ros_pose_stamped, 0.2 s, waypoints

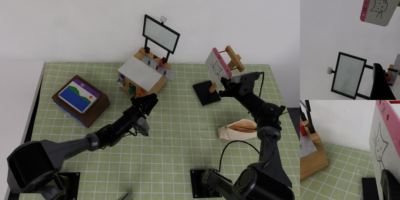R 378 -360 255, 86 27 -44, 30 -95 -1, 4. L 289 -63 252, 59 -80 14, -13 -26 -96, 23. Camera -9 4 851, 44 -8 -90, -2 -100 7
right_pose: {position: {x: 0.3775, y: -0.3597, z: 0.2554}, orientation: {x: -0.838, y: -0.126, z: -0.524, w: 0.084}}
right_gripper: {position: 0.0040}
left_pose: {position: {x: 0.2886, y: -0.0631, z: 0.2517}, orientation: {x: -0.285, y: 0.591, z: -0.742, w: 0.139}}
left_gripper: {position: 0.0234}

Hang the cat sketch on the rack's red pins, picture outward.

right_pose: {position: {x: 0.3803, y: -0.3673, z: 0.2557}, orientation: {x: -0.838, y: -0.129, z: -0.524, w: 0.081}}
right_gripper: {position: 0.0000}
left_pose: {position: {x: 0.2886, y: -0.0630, z: 0.2518}, orientation: {x: -0.285, y: 0.590, z: -0.743, w: 0.139}}
left_gripper: {position: 0.0237}
